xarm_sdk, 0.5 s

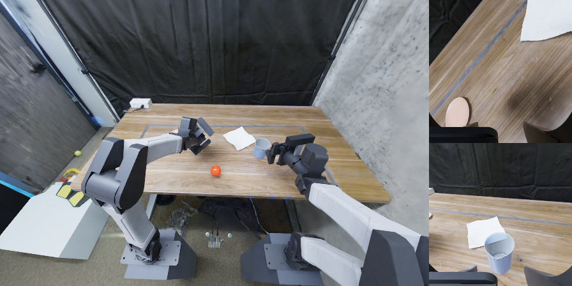R 361 -233 134, 94 24 -24, 24 -97 -3, 74. L 454 149 74, 73 -19 -66, -59 -66 -46, 73. Camera -57 23 636, 68 2 -73, 3 -100 0
right.set_servo_cartesian([361.2, -232.7, 133.7, -171.9, -76.2, 5.9])
right.set_gripper_position(849)
left.set_servo_cartesian([454.3, 149.3, 74.2, -145.2, -36.5, -64.4])
left.set_gripper_position(836)

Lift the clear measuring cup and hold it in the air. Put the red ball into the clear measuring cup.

right.set_servo_cartesian([369.3, -228.9, 118.5, -178.3, -84.0, 16.2])
left.set_servo_cartesian([383.3, 108.0, 93.6, -160.3, -37.9, -50.7])
left.set_gripper_position(848)
